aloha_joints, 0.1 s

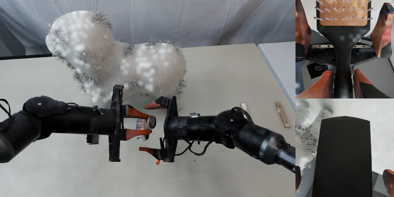R joints 26 77 -36 80 32 53, 252 -55 177, 38 73 -57, -91 19 -37, 99. L joints -22 89 -57 -82 55 -49, 225 -41 257, 0 -92 -38, 92 -15 37, 23. Camera 1 0 701, 55 -11 -83, -14 -99 3
[-0.386, 1.552, -0.997, -1.431, 0.965, -0.863, 0.23, 0.454, 1.338, -0.627, 1.394, 0.560, 0.923, 0.99]

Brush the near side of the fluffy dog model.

[-0.389, 1.548, -0.999, -1.434, 0.969, -0.857, 0.00, 0.454, 1.353, -0.635, 1.409, 0.571, 0.904, 0.99]
